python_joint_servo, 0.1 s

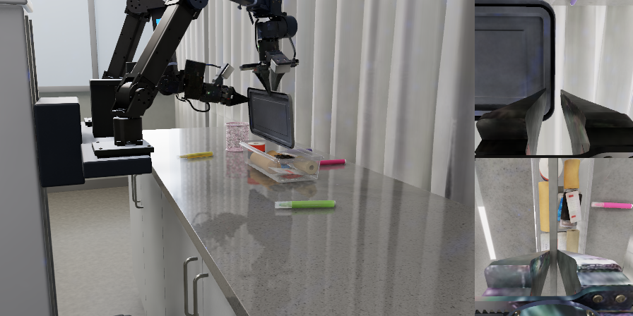R joints 21 124 114 -75 1 111, 413 -94 232, 9 0 -100, 100 -3 9, 9. L joints -32 114 29 73 -30 -5, 406 95 200, 98 -4 -18, 4 100 0, 17. Camera -118 -1252 311, 34 92 -20, 94 -35 0
right.servo_j([0.366, 2.162, 1.993, -1.305, 0.019, 1.946])
right.gripper.move(0.009)
left.servo_j([-0.564, 1.993, 0.513, 1.269, -0.518, -0.084])
left.gripper.move(0.017)

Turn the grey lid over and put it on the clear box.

right.servo_j([0.366, 2.161, 1.992, -1.305, 0.020, 1.946])
right.gripper.move(0.000)
left.servo_j([-0.566, 1.985, 0.508, 1.260, -0.524, -0.083])
left.gripper.move(0.018)
